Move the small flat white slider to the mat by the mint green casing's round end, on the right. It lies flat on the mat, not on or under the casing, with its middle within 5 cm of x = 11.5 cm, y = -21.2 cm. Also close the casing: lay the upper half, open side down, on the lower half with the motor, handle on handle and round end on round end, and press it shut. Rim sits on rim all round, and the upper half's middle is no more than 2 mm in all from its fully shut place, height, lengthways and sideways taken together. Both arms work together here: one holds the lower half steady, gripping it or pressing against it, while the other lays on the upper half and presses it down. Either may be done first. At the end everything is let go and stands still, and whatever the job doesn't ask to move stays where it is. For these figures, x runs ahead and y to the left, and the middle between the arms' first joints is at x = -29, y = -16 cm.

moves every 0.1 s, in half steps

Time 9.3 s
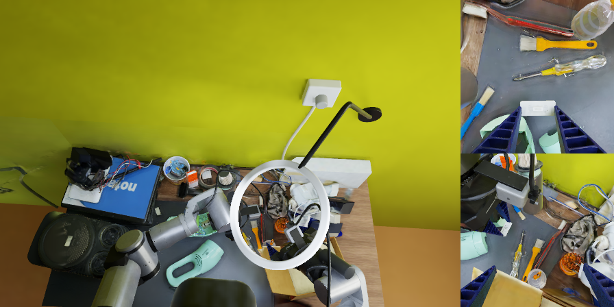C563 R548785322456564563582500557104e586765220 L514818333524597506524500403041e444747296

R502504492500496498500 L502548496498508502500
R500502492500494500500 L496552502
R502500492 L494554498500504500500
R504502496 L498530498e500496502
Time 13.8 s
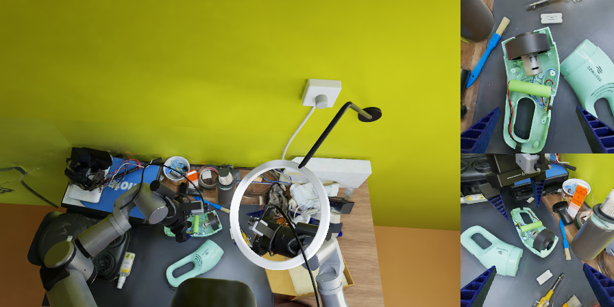C563 R515788326424555535539495592104e583767242 L471814336541591502515496401094e401742288

R459518484498486494500 L456512502
R459518482500484494500 L454514504500498496500
R447526477500480492500 L446518505500500494500
R434528471500476492500 L426524508498498496500
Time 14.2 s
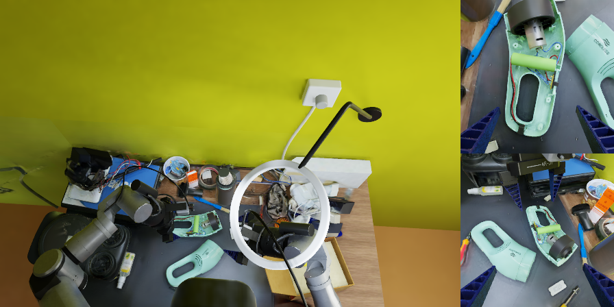C563 R504793321423559524526494596104e580767247 L460817336544590502514495401094e395743283

R459518482500484494500 L456514504
R467518486500486494500 L456516506500498496500
R461526482500480492500 L446520505500500494500
R453530476499476490500 L424526506500498496500
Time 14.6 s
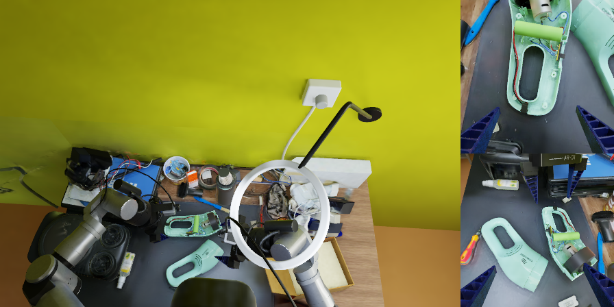C563 R496797317424563514512493599104e577768252 L449821337546589501514494401094e392743280

R471520486500486492500 L456514506
R473526483501480490500e498488532 L482506503
R467540478501470484500e493482548
R467548476503466480500
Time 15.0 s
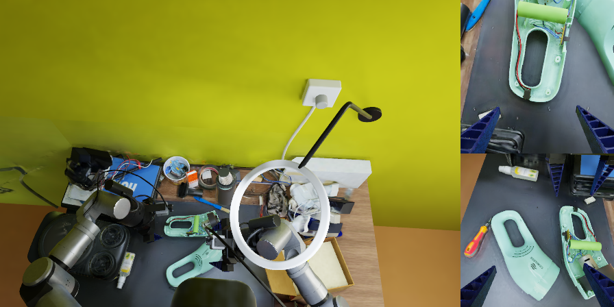C563 R489803313428570502494491599104e575766259 L445823337547588501514494401094e390743278

R475548479503468480500
R487528489501482488500
R489526491503484490500e500480532
R489532489503480488500e500476536
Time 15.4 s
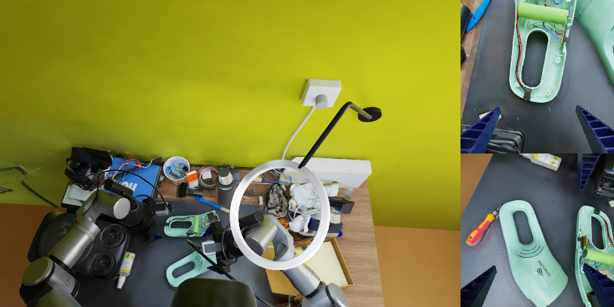C563 R486810310436576493477490597104e572763266 L445823337547588502514494401094e390743278

R489532487503478486500
R494516494502488492500
R496514496502492494500
R496516496504490494500e503482522
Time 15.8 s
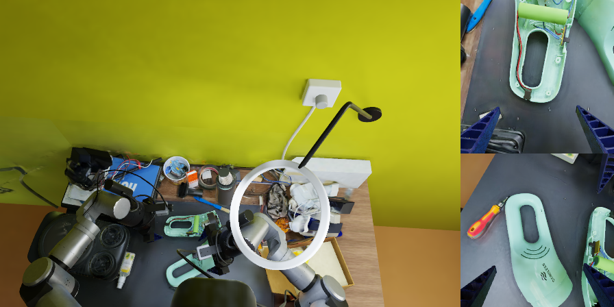C563 R484814309440580489468490594104e570762270 L445823338547588502514494401094e390743278

R494516492502490494500e503478526
R500514496502492494500
R498512496502492494500
R496510498502492496500
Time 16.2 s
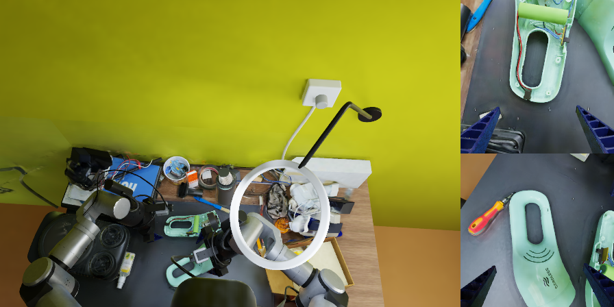C563 R483817307444582486461489591104e570758274 L445823338547588502514494401094e390743278

R496512498502492496500e501480522
R498512498502494496500e505476524
R502506500
hold
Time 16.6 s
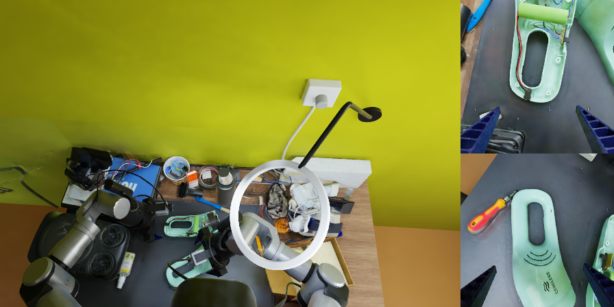C563 R482818307446583485457489590104e570756276 L445823338547588502514494401094e391743278

hold
hold
R506526504 L510522503
R508552508 L518542507
R508566504 L522552503
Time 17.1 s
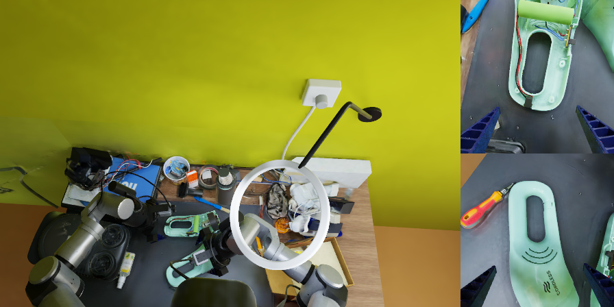C563 R482824308446583485457488590104e570756276 L448828338548588502514494401094e393746279

R504564502e508448544 L522548503
R508544504e506446546 L516532499
R514528505502498494500 L508518500
R504512500500498498466 L500508502500500502478
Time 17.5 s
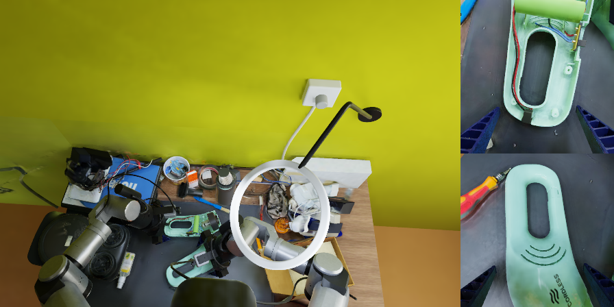C563 R483832308447583485457489590097e571749282 L451834339547588502515494401089e397749280

R502504500500500500466 L500502500498500500478
R504502504500500498479 L500500500500500500487
R502502500500500498489
R502502500500500500489
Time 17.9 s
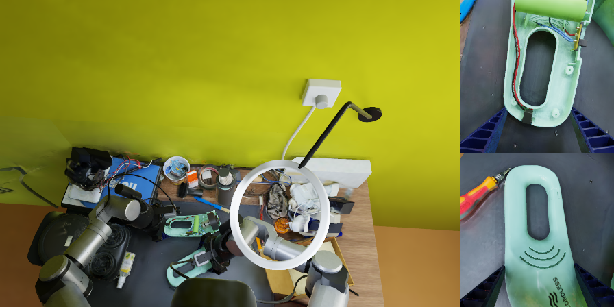C563 R483832308447583485457489590082e571748283 L451834339547588502515494401076e397749280

R502502500500500500489
R504484496502508496490 L500500498500500500506
R504466492502516492490
R498470492502508496490
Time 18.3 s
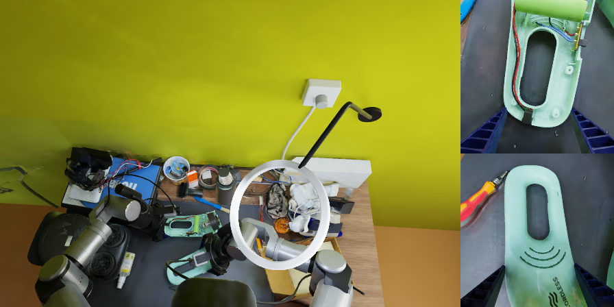C563 R484828307448585489464490593082e573745283 L451834339547588502515494401076e397749280

R498474492502508498490
R504474494502516494490
R498470492502512496490
R496476492502508498490
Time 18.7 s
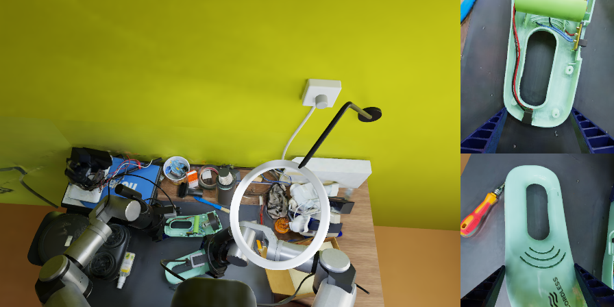C563 R484823306450586494472491596082e575743284 L451834339547588502515494401076e397749280

R500484496502508498490
R500486498502506498490
R500486500502506498490
R500484500500506498490 Le498490506
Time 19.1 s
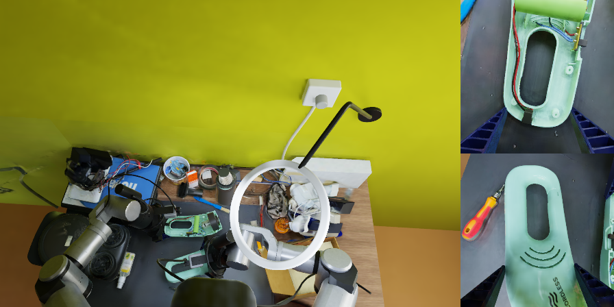C563 R484821305452587497477491597082e576743284 L451834339548588502515494401076e397749280

R500486498500506498490 Le498490506
R498486500502506498490
R498490500
R498494502
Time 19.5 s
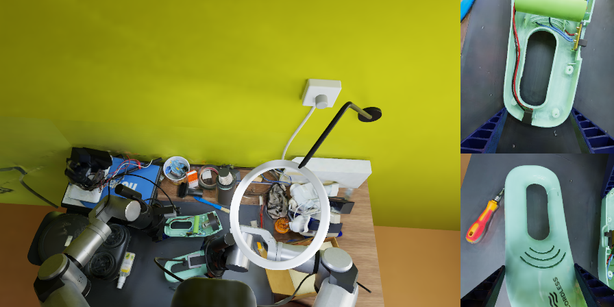C563 R484819304452588498480491598082e576742284 L451834338547588502515494401076e397748281

hold
hold
hold
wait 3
Re497524486
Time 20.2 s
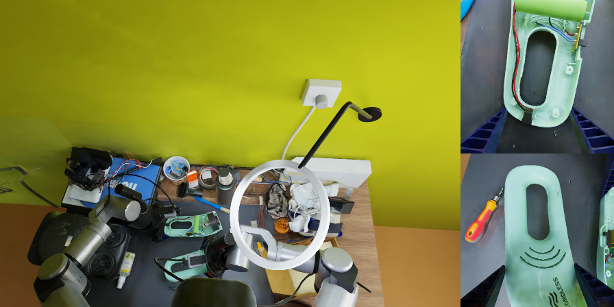C563 R484819305453588499480490597082e575743283 L451834338547588502515494401076e397748281

Re494550470
R496500494e488562461
R496500496e484560459
R496500496e480556459
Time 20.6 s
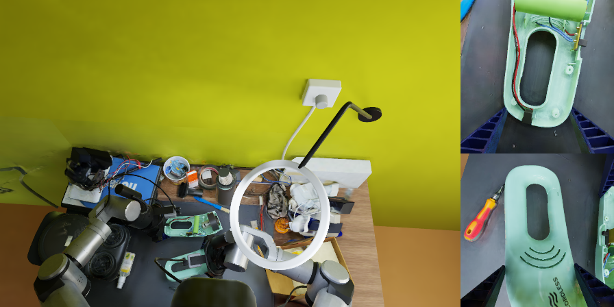C563 R484819305453588499479490597082e573753277 L451834338547588502515494401076e397748281

R498500496
hold
hold
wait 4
R505486516500508498490
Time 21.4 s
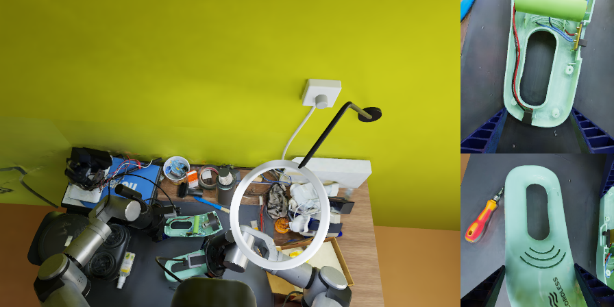C563 R484818305453588499481491598082e572756275 L451834338547588502515494401076e397748281

R512474533500516494490
R515458557500524494490
R518452571500528492490
R508462576500522494490
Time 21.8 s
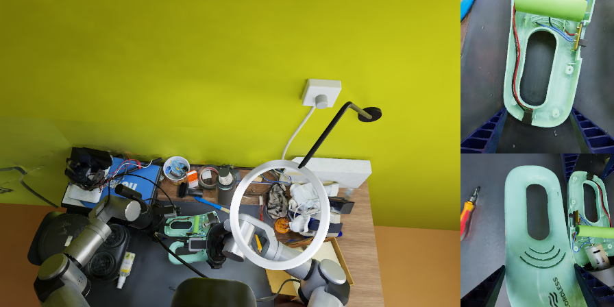C563 R487811316458590506497492600082e570753279 L451834338547588502515494401076e397748281

R494474574500514498490
R493484562500510498490
R487488563500508498490
R479494565
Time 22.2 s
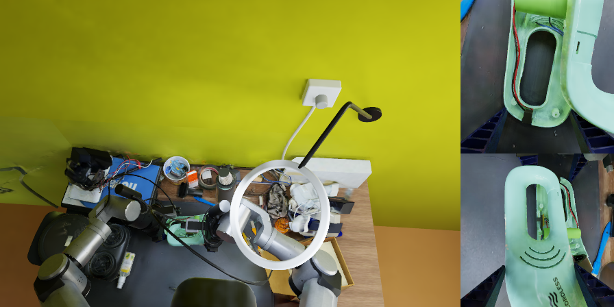C563 R485808329459591508503492600082e563749285 L451834338547588502515494401076e397748281

R481496563500504498490
R482510545
R480520531
R485524523
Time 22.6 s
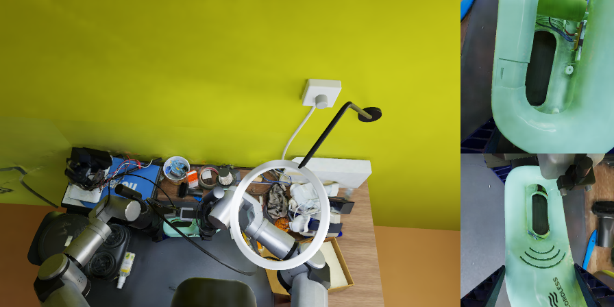C563 R480810338460591509504492600082e555746289 L451834338547588502515494401076e397748281

R489520521
R495512512
R496512504
R498514502
